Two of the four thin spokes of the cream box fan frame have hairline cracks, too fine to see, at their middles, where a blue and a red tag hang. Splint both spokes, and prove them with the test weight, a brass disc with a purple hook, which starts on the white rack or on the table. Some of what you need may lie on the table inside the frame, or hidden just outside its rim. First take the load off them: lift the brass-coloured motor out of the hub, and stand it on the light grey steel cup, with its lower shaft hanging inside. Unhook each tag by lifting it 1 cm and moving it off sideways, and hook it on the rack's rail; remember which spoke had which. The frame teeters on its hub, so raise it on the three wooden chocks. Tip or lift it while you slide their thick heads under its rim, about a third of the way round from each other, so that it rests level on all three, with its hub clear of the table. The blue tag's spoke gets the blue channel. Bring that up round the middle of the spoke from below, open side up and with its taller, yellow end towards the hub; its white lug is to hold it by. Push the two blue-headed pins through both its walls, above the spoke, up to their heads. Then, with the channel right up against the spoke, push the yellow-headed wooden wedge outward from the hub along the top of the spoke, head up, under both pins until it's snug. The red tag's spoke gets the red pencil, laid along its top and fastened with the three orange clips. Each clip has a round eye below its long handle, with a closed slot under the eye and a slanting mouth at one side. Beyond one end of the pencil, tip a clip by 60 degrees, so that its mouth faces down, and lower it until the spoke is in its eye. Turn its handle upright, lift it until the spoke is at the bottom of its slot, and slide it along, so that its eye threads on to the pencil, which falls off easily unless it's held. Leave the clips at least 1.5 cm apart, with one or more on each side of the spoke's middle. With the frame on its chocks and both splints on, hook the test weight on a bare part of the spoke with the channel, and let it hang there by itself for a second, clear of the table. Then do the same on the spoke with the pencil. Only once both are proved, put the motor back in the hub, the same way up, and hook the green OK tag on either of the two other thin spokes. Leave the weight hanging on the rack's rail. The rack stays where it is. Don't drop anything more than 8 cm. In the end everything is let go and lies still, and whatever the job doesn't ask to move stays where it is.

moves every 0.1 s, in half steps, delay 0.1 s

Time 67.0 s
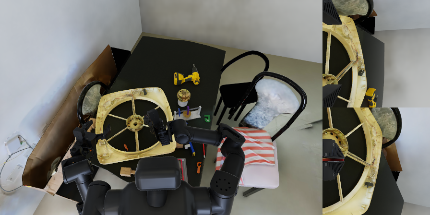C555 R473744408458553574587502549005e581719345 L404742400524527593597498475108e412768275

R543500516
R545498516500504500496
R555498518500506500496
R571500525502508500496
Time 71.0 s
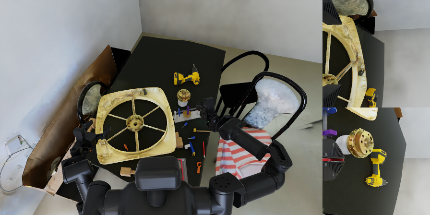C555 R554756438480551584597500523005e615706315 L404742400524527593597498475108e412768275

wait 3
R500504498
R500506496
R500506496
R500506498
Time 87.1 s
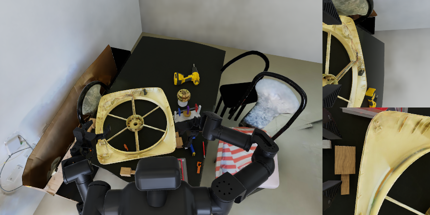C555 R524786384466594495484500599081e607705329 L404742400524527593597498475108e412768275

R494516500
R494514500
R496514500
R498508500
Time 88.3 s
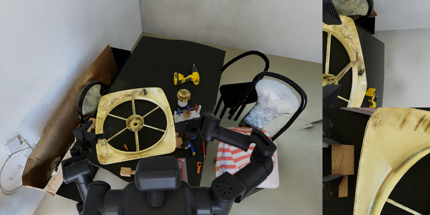C555 R523789383466594495484500599060e606706330 L404742400524527593597498475108e412768275

R500500500500500500460
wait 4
R502494502500504500490
R502488504500508500490
R506488508500522500490
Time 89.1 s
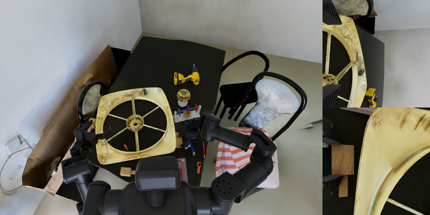C555 R523789383466594495486500599060e606706330 L404742400524527593597498475108e412768275

R509488516500534500490
R511492515500536500490
R511494515500534500490
R509496512500532500490
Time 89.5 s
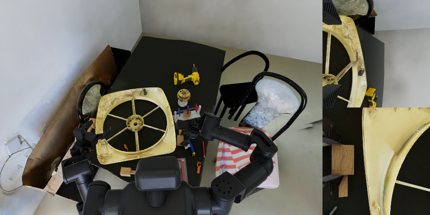C555 R526788386467594503510500600060e606706329 L404742400524527593597498475108e412768275

R505496512500530500490
R502498508500520502490
R500504506500512502490
R504510504500508500490
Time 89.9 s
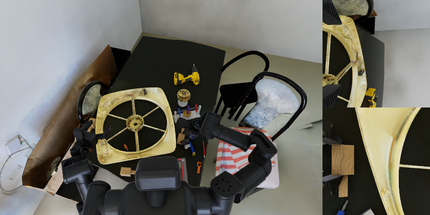C555 R527788389467594510528500596060e605708329 L404742400524527593597498475108e412768275

R502510500
R502504500
hold
hold
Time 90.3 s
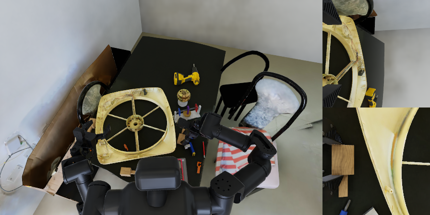C555 R527789389468594510530500595060e605709329 L404742400524527593597498475108e412768275

hold
R500500500500502500514
R500500500500502500512
R500500500500502500510
R500500500500500500505
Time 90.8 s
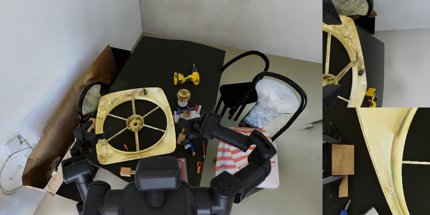C555 R527789389468594510531500595070e605709329 L404742400524527593597498475108e412768275

hold
hold
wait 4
R504486498
R510472496
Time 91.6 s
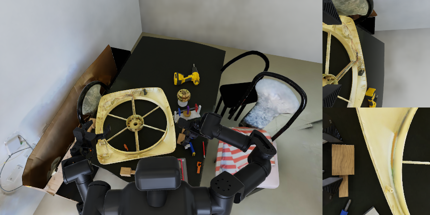C555 R527789389468594510530500595071e606708329 L404742400524527593597498475108e412768275

R512468507502486498500
R511470517502472496500
R507484518502464496500
R507496520504464496500
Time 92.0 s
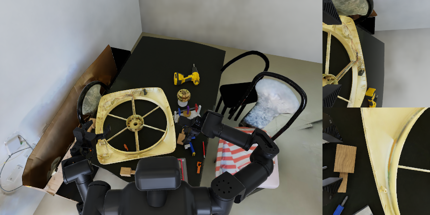C555 R528783391467594505513499599071e606705330 L404742400524527593597498475108e412768275

R507502518502464494500
R505502516502462494500
R501500518502462496500
R503502518502462496500
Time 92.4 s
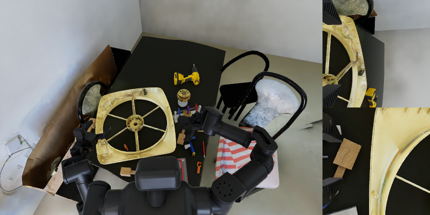C555 R529783394470595498484497599071e605702332 L404742400524527593597498475108e412768275

R503502520502462494500
R503502518502462494500
R501500518502462496500
R501500518502464496500
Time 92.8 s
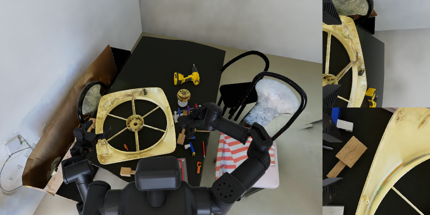C555 R530783397474596492460497591071e602702335 L404742400524527593597498475108e412768275

R501500520502464496500
R501500520502462496500
R501500520504462496500
R499500518504462496500
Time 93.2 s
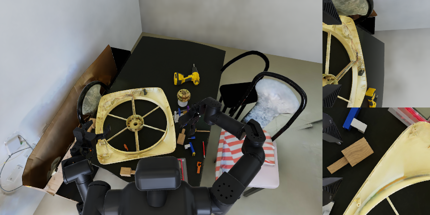C555 R530783400481597487433497574071e595702341 L404742400524527593597498475108e412768275

R501500518502462496500
R501500520502462496500
R499500522502464496500
R499500520502468496500
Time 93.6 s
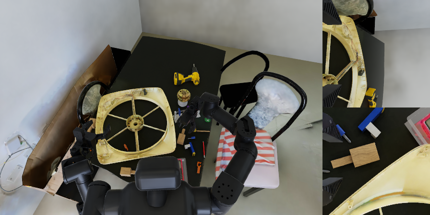C555 R530783404488598484414498552071e587702347 L404742400524527593597498475108e412768275

R499500514502478496500
R499500514500480498500
R499500514500478498500
R497500516502476498500
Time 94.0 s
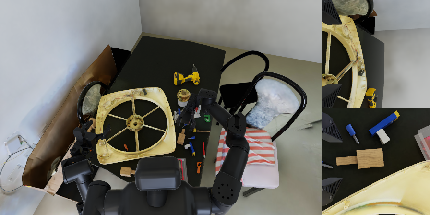C555 R530783407493598483407499536071e578703351 L404742400524527593597498475108e412768275

R498500510502486498500
R498500506
Re496490504
hold
